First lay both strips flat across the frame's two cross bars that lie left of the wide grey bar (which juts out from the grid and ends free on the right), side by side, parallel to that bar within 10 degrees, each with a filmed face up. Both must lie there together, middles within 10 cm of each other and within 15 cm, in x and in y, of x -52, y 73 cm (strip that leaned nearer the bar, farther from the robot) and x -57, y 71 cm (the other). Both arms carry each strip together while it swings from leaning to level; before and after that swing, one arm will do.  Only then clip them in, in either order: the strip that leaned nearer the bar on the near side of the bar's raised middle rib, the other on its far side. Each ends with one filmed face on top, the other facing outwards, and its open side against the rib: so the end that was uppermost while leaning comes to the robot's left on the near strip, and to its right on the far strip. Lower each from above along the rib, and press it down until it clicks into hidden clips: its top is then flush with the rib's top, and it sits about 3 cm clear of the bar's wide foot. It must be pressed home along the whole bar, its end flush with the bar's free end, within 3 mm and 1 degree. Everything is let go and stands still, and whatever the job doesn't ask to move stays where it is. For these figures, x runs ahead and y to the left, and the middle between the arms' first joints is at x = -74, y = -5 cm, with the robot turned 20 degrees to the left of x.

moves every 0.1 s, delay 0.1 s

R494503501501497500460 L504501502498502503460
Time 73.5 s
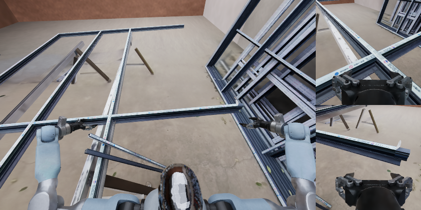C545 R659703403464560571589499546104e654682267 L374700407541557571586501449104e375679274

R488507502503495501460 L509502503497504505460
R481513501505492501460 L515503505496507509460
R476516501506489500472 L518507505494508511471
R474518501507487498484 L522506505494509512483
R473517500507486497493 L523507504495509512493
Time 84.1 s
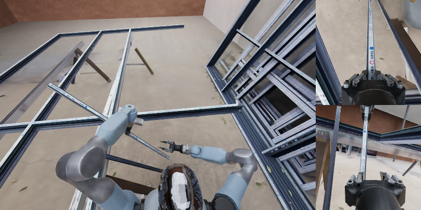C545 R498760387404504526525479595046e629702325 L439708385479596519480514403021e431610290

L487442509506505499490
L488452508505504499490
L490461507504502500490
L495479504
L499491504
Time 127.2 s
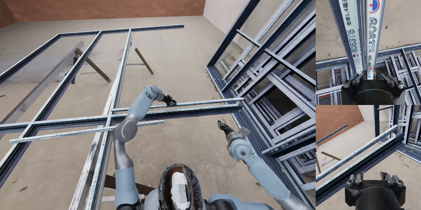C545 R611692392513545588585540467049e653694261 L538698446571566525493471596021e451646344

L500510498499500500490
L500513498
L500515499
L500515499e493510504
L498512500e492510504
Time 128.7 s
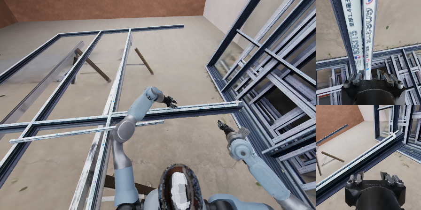C545 R611692392513545588585540467049e653694261 L539700446571566524493472596037e448649345

L499504499
L499504499
L499502500
L500502500
hold
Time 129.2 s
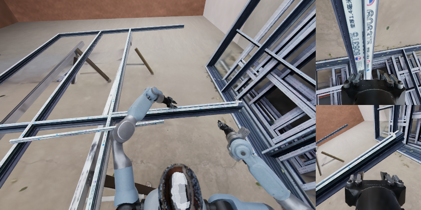C545 R611692392513545588585540467049e653694261 L539702445571566524493473596037e448649345

hold
hold
L500501500501500500463
L500502499501500500463
L500504496500501500474
L500504497500501500494
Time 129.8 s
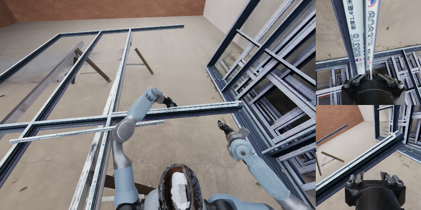C545 R611692392513545588585540467049e653694261 L539703445571567524493473596000e447650345

L500508498
L500512500
L500515499
L500515499e492510503
L500512499e493508503
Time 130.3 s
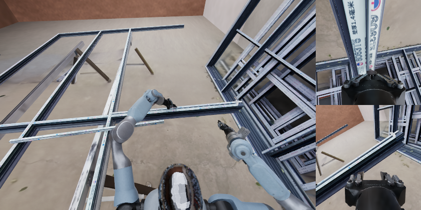C545 R611692392513545588585540467049e653694261 L539706445571566525493472596000e446651345

L500510498
L500509498
L501506498
L501497498
L500488498
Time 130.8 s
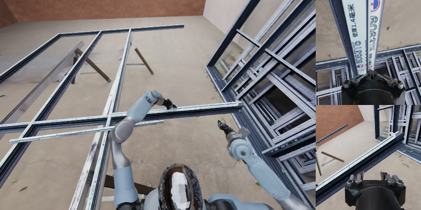C545 R611692392513545588585540467049e653694261 L539707445571566524493473596000e445652346

L500476499500500501540
L500465502501499500540
L500473503502499499537
L500486502502500499518
L500495500500500499507
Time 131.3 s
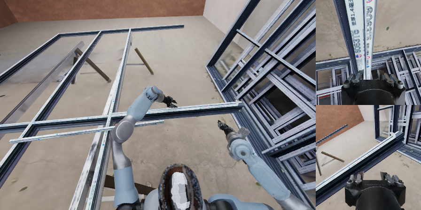C545 R611692392513545588585540467049e653694261 L538699444570567524493473596043e447649345

L501495500
L500495501
L501495501
L501496501
L500497501
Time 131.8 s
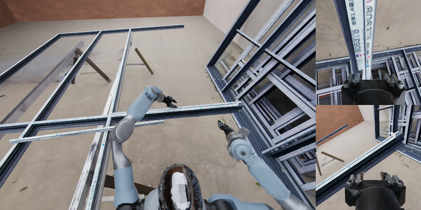C545 R611692392513545588585540467049e653694261 L538698445570567524493473596045e447649345

hold
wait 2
L498499500e499499499
L492498500500499501500e497495497
L481497502499496502500e494491494
L470495502498494502500e490487490
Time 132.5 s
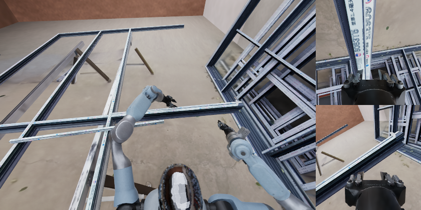C545 R611692392513545588585540467049e653694261 L534697445569567525490474596045e444646342

L461494503497492502500e487483487
L451493503496490501500e485480483
L442491501496488501500e482478479
L432490500495486501500e480476476
L426487497494484499500e480476473
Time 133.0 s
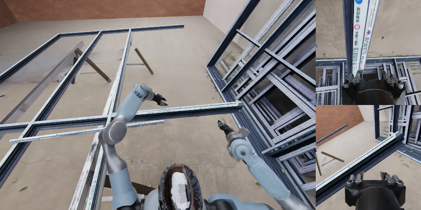C545 R611692392513545588585540467049e653694261 L507691446564569534470482594045e436636332

L418486494493482498500e478476469
L411485490492480496500e476477465
L407484485492478493500e475478462
L404485480492477490500e474480458
L402487474492476487500e473483455
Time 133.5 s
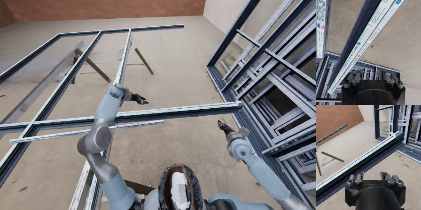C545 R611692392513545588585540467049e653694261 L461681440559566547436502577045e424626314

L402489468492475484500e473486453
L404492462493474481500e474490451
L408495458493474479500e474494451
L413500454493475476500e475499453
L418504453495476474500e475503454
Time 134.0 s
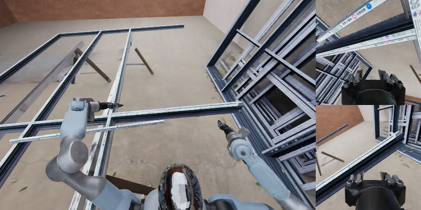C545 R611692392513545588585540467049e653694261 L419676424556552565417535544045e411622293

L424510451496477472500e476507456
L431515451497478470500e477510458
L439519452497479470500e479513460
L446523454498481470500e480515463
L453525456499483470500e481517467
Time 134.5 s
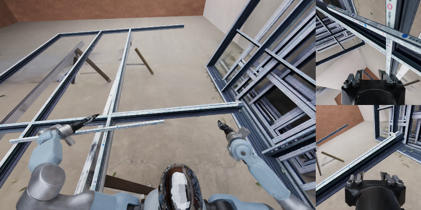C545 R611692392513545588585540467049e653694261 L383681401547526584438577511045e400627273

L460529459499484471500e483519471
L467530464500485472500e485518474
L473531468500487474500e486519478
L479531472500489477500e488518482
L483527476501491480500e490516485
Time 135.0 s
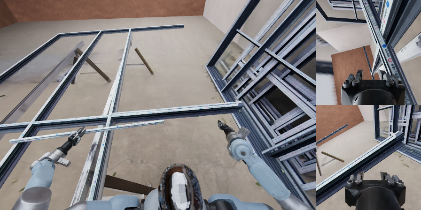C545 R611692392513545588585540467049e653694261 L364695383530505595483598501045e392637260

L488525480500493483500e492514489
L492521485500494486500e494511491
L495515489500496490500e496508493
L499511493500498493500e497505496
L500505497500499497500e499502498
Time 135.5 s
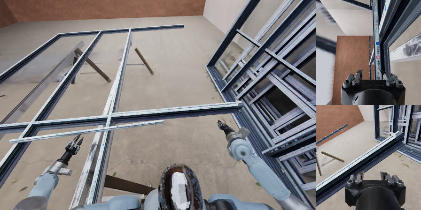C545 R611692392513545588585540467049e653694261 L360702377522499597501600501045e389641256

L502503499
L502502500
L502502500
L501502500
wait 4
L501506503
L501511506
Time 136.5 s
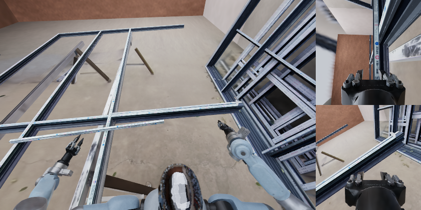C545 R611692392513545588585540467049e653694261 L361705377522499597502600501045e388643257

L502512513
L503511518
L504506522
L504501524
L504498524
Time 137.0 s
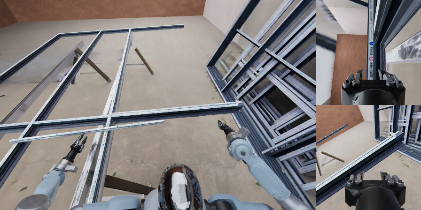C545 R611692392513545588585540467049e653694261 L363708387522499597502600500045e385648259

L504498522
L502499513500500500460
L500499504500500501460
L499500500500500501467
L499499500500500500480
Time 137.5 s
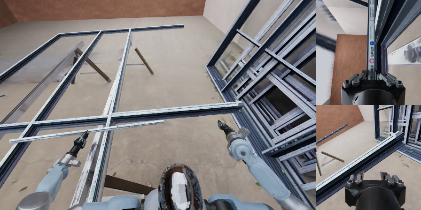C545 R611692392513545588585540467049e653694261 L364708392523499597502600500021e384648260

L499499500500500500480
L499499500500500501480
L501487501
L503475502
L516473507501503500490
L528480512502506499490
L533484514502506499490
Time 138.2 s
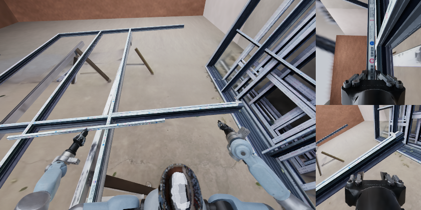C545 R611692392513545588585540467049e653694261 L369701394526500597501600500021e386646260

L532486515501505499490
L531487515501505500490
L531487514501505500490e498504497
L532489514501504500490e497506497
L533487514502504499490
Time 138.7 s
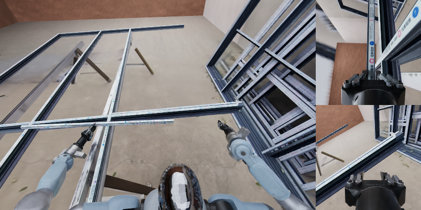C545 R611692392513545588585540467049e653694261 L386696402534500594501600500021e385646260

L533487514502505499490
L533489514501504499490
L532491513501504499490
L534491512501504499490
L533492513501504499490
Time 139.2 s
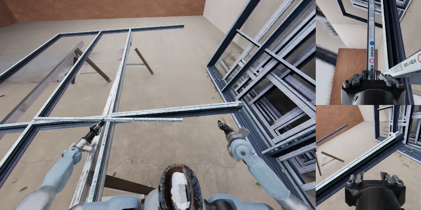C545 R611692392513545588585540467049e653694261 L399692408539498592501600501021e384648261

L534491513501504499490
L534492512501503500490
L535492511501503500490
L535493511500503499490
L534493511500503499490
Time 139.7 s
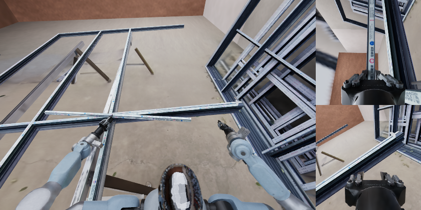C545 R611692392513545588585540467049e653694261 L415689414544498590501600501021e382652265

L535493511501503499490e494513508
L535494511501503499490e493515509
L535494509500503499490
L535494509
L536494509500502499490
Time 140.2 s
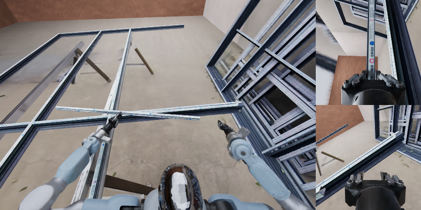C545 R611692392513545588585540467049e653694261 L431687420546498589501600501021e380656270

L537496509
L536496508500502500490
L536498507
L536498508
L537498508500502500490
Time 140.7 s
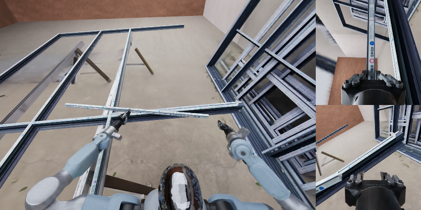C545 R611692392513545588585540467049e653694261 L448686425547499588502600501021e381656279

L537499507
L536499506499501500490
L537500506
L538499506
L537501505499501500490
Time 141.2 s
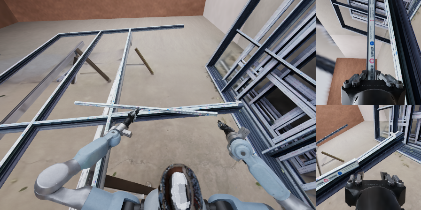C545 R611692392513545588585540467049e653694261 L465686429548500588501600500021e388648291

L536502504
L537501504499500500490
L537502505e521484524
L538501504498500500490e522484524
L536502503
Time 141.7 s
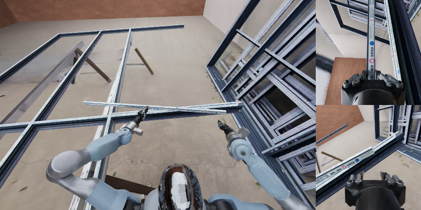C545 R611692392513545588585540467049e653694261 L483688432546503589501600496021e398641305

L537502502499500501490
L536504503498499500490
L537503502498499500490
L537502502499499500490
L537503501499498500490
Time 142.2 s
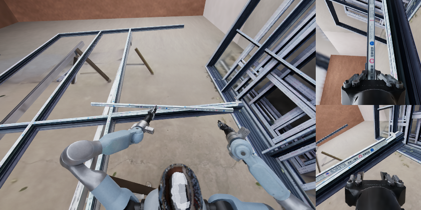C545 R611692392513545588585540467049e653694261 L500690434543506590501600492021e410637316

L536504501498498500490
L536504501498498500490e533490520
L535503502499497500490e537488519
L535503501498497501490
L534504501498497500490
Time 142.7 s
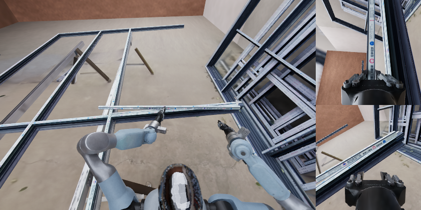C545 R611692392513545588585540467049e653694261 L516694434537511592501599487021e425634325

L534504500498497500490
L532506499497497500490e542488509
L522501500e536484501
L517496500500499500490
L512499502499497500490
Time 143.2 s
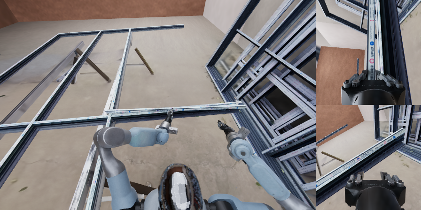C545 R611692392513545588585540467049e653694261 L529698434532516593502598482021e441630330

L517499499499498500490e522494501
L514500499499498499490e521492499
L510496500500499500490
L505495502
L506495501499500500490
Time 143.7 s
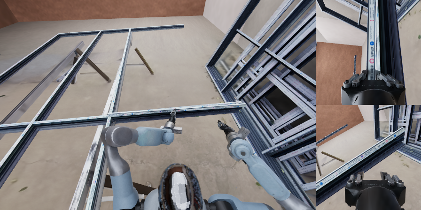C545 R611692392513545588585540467049e653694261 L534700433529520594502598479021e449629330

L507497500
L509496500499499499490
L508498500498499499490e512494496
L507497500e511493495
L502494501
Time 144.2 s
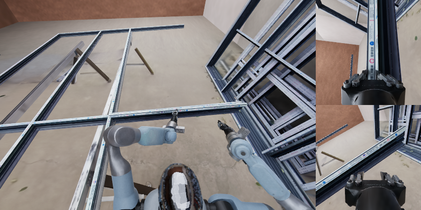C545 R611692392513545588585540467049e653694261 L537700433529523593503597475021e451628330

L499495502
L500496501
L500496501
L500496501
L500497500
L500498500
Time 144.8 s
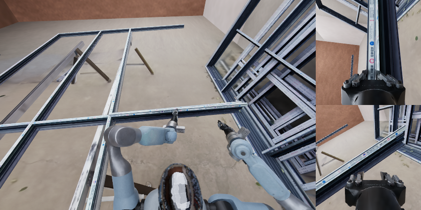C545 R611692392513545588585540467049e653694261 L537699433529522593503597476021e452627329

hold
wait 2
L500503500
L500506500499499500490
L501512499
L502513499
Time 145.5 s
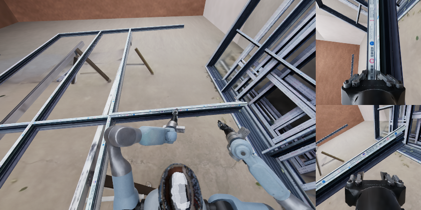C545 R611692392513545588585540467049e653694261 L537701433528522593504597476021e452628330

L501510499
L500509499
L500510499
L501512499
L501511499
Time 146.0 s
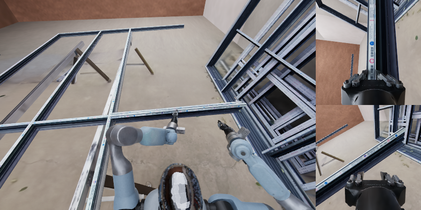C545 R611692392513545588585540467049e653694261 L537704433528522593504597476021e453629332

L501510499
L501510499
L501508499499500500516
L500505499499500500516
L500503499499500500513
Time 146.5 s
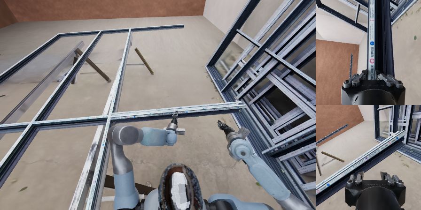C545 R611692392513545588585540467049e653694261 L537706433528522593504597476033e454631333

L500504499
L500503499
L500502499
L500502499
L500502499
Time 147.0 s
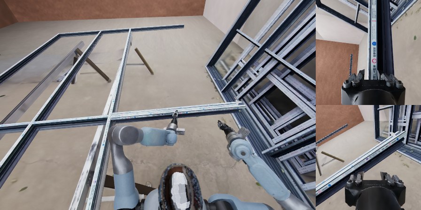C545 R611692392513545588585540467049e653694261 L537707433528523593504597475035e454631333

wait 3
L500504499
L500505499
L501509499
L501511499
L501513499
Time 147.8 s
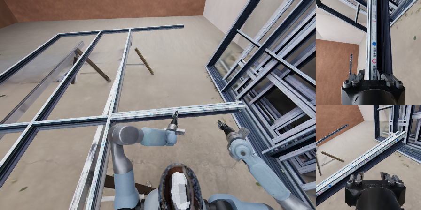C545 R611692392513545588585540467049e653694261 L537709432528522593504597475035e454632334

L500512499
L500510499
L500510499
L500512498
L500514498
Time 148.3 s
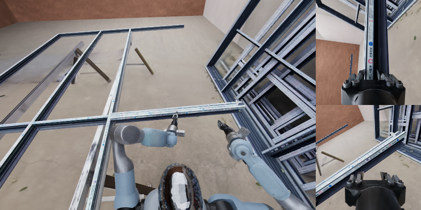C545 R611692392513545588585540467049e653694261 L537711433528521594505597477036e455634336

L500513498
L500512498
L499511498
L499508498
L499508498
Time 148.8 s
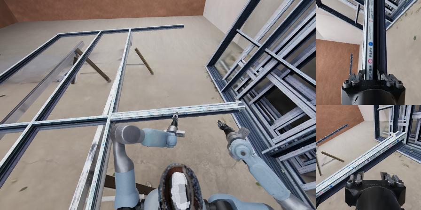C545 R611692392513545588585540467049e653694261 L538712432528521594505597476036e455634336

L499508498
L499508498
L499508498
L499508498
L499508498
L499508498
L499508498
L499508498
L499503497
L499498497
L499496487
L499494478
L501491474
L500488474
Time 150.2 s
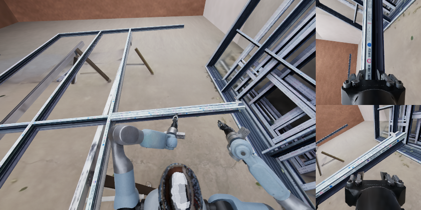C545 R611692392513545588585540467049e653694261 L537711425528524593504597474036e454631333

L499486474
L499485476e502481482
L500488486e506484485
L499477483
L495468476
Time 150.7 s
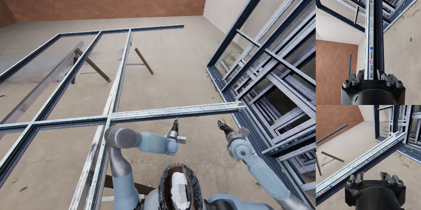C545 R611692392513545588585540467049e653694261 L535703413527524593504596474036e453624326

L499473482
L501489494e505490488
Le507494494
L500497500
hold
